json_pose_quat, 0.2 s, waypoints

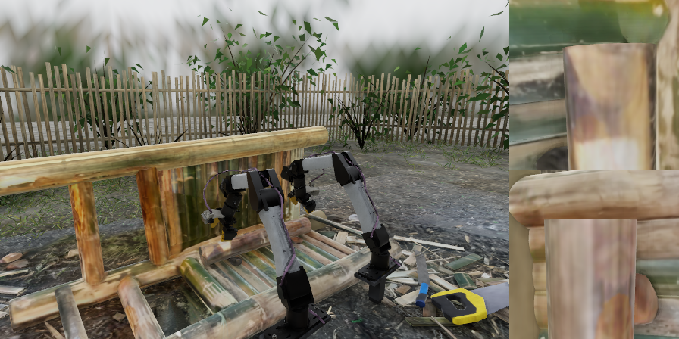R 445 -294 271, 13 -33 -94, -98 12 -18, 94. L 490 172 259, 31 28 -91, 95 -11 29, 94. Camera -466 773 781, 75 -62 -22, -64 -77 0
{"right": {"position": [0.445, -0.294, 0.271], "rotation": [0.059, 0.642, -0.746, 0.169], "gripper": 0.094}, "left": {"position": [0.490, 0.172, 0.259], "rotation": [0.002, 0.716, 0.665, 0.213], "gripper": 0.094}}

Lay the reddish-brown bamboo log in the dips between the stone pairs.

{"right": {"position": [0.444, -0.294, 0.276], "rotation": [0.061, 0.641, -0.745, 0.173]}, "left": {"position": [0.490, 0.170, 0.261], "rotation": [0.007, 0.716, 0.666, 0.207]}}
